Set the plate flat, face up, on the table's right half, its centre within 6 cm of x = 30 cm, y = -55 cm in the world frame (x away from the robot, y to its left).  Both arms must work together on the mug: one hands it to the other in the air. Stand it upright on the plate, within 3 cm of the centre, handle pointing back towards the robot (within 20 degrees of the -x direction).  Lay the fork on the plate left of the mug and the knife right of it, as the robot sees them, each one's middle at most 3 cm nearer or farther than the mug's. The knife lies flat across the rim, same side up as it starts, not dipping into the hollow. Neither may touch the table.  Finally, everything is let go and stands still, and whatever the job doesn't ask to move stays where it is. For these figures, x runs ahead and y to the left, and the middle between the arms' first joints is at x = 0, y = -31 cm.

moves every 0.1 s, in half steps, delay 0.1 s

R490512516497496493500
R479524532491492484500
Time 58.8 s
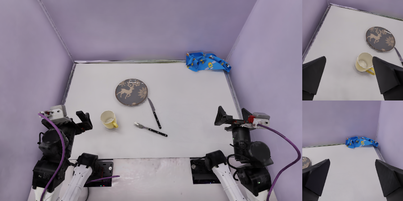C558 R586647331507484598600505493092 L423663330486520597598487517091

R451554566483484464491
R427570595478474448491
R406582612479466435487
R406578612484468428493
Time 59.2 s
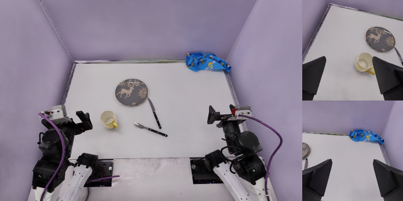C558 R579655339496493600600493503084 L423663330486520597598487517091

R396562603493462428489
R381550595500452429493
R366542577509446434489
R357538563517444437493
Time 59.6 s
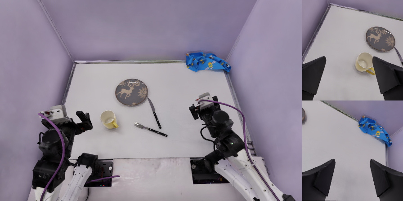C558 R562676357478519596585456528070 L423663330486520597598487517091

R348534548523440441489
R344528543525438444493
R343528541527438448489
R343528541527438448493
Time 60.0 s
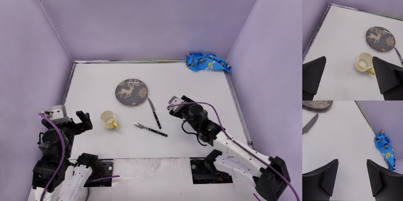C558 R542689364460531586557435550059 L423663330486520597598487517091

R335514543528436452489
R328496548529436458493
R325496550527434459489
R327510545524434456493
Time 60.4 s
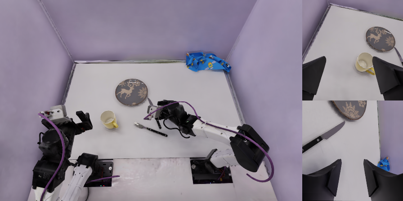C558 R520705368448548571515423563046 L423663330486520597598487517091

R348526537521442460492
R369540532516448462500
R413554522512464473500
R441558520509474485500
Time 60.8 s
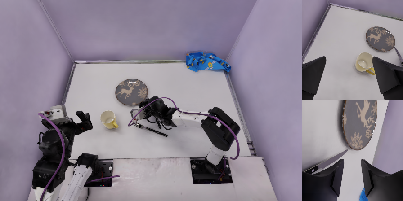C558 R497713375441557558480421557037 L423663330486520597598487517091

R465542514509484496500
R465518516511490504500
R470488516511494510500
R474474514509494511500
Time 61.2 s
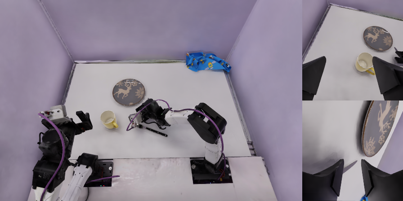C558 R493727376444564552465424556036 L423663330486520597598487517091

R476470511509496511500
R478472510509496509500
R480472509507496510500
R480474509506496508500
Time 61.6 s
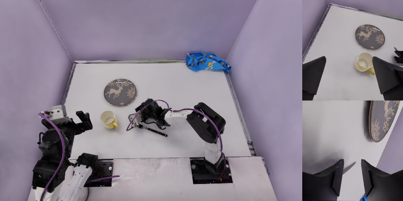C558 R492727377442562553466423554036 L423663330486520597598487517091

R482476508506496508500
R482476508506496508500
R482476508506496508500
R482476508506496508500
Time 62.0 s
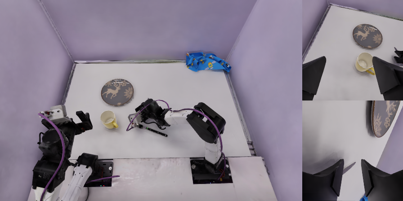C558 R492727377442562552466423554036 L423663330486520597598487517091

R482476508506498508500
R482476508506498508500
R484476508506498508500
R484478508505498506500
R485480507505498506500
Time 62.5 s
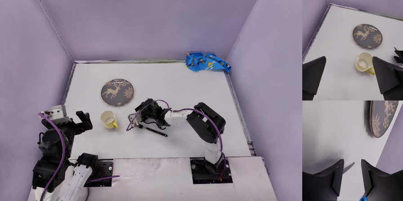C558 R491726377441562553467422553036 L423663330486520597598487517091

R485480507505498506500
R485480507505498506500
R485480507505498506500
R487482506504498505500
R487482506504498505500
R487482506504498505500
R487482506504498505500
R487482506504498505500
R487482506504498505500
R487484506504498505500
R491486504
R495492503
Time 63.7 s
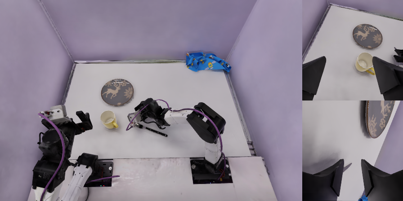C558 R490724378440560554468421552036 L423663330486520597598487517091

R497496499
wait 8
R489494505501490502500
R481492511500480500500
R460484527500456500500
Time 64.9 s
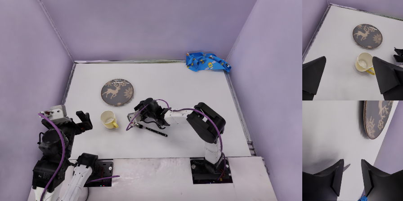C558 R489724378439559553467420551036 L423663330486520597598487517091

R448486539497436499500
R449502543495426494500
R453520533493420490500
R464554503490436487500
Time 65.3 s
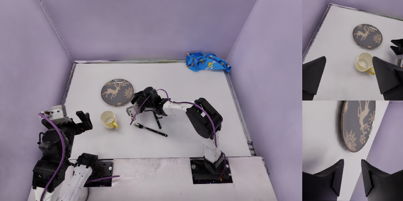C558 R479715388424553537459416537036 L423663330486520597598487517091

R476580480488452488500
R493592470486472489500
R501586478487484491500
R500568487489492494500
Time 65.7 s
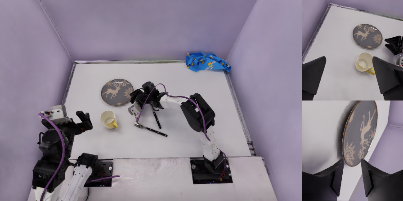C558 R474721390419555521450418527036 L423663330486520597598487517091

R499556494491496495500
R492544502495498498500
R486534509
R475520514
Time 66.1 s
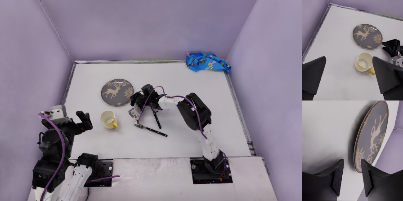C558 R473729389420558517448420529036 L423663330486520597598487517091

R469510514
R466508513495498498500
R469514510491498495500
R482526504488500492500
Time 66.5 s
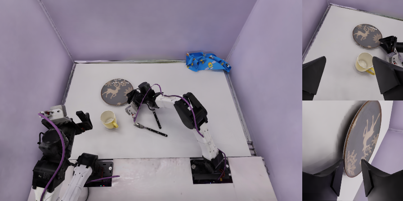C558 R467727393418555518450417526036 L423663330486520597598487517091

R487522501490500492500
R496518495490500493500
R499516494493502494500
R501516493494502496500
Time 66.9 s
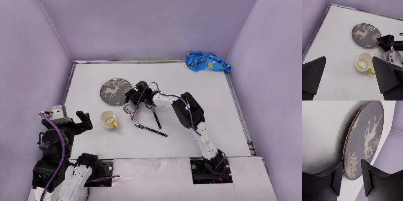C558 R465728395419557516448419527036 L423663330486520597598487517091

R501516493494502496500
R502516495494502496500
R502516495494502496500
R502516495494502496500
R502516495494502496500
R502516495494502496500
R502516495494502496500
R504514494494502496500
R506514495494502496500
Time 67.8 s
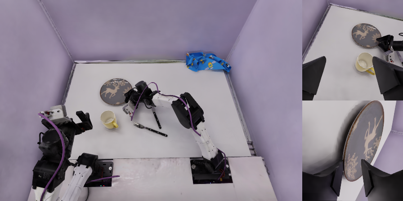C558 R464729394419557516448419527036 L423663330486520597598487517091

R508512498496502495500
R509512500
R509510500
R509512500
